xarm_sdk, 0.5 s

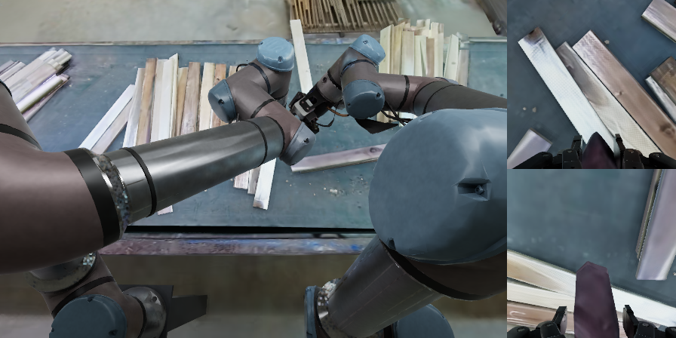R 527 -106 106, -10 49 -87, -98 -21 0, 62. L 491 -39 110, 0 0 -100, 70 72 0, 37. Camera 71 -3 767, 43 1 -90, 1 -100 -1
right.set_servo_cartesian([526.9, -105.8, 105.7, -179.9, 30.0, -78.1])
right.set_gripper_position(602)
left.set_servo_cartesian([490.7, -39.0, 110.3, -179.8, -0.1, 135.7])
left.set_gripper_position(358)

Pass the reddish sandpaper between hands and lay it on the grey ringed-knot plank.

right.set_servo_cartesian([526.0, -102.5, 100.3, -179.9, 30.0, -77.7])
right.set_gripper_position(215)
left.set_servo_cartesian([490.6, -38.8, 110.0, -179.8, -0.1, 135.5])
left.set_gripper_position(4)
